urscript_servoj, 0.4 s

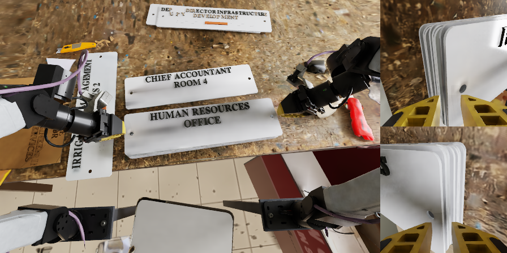R joints -15 105 68 -68 -33 -24, 281 -296 66, -6 58 -81, 6 -81 -58, 18. L joints -7 83 45 -44 35 -15, 235 187 65, 5 -58 -81, 8 -81 58, 19. Camera 54 4 554, 36 -3 -93, -4 -100 2
servoj([-0.2680, 1.8331, 1.1949, -1.1885, -0.5731, -0.4272]) # right
rq_move(207) # right
servoj([-0.1192, 1.4511, 0.7877, -0.7648, 0.6073, -0.2584]) # left
rq_move(205) # left

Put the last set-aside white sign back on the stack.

servoj([-0.1502, 1.9230, 1.4329, -1.2230, -0.4839, -0.2816]) # right
rq_move(203) # right
servoj([-0.1440, 1.6139, 1.0598, -0.8872, 0.4790, -0.2814]) # left
rq_move(203) # left
